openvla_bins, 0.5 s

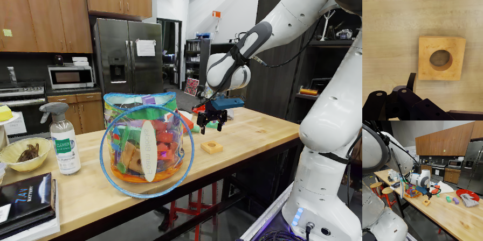R 136 56 882, -4 94 33, -88 12 -46, 88. Camera 436, 2 -94 -34

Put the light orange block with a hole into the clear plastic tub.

128 135 131 129 128 127 255
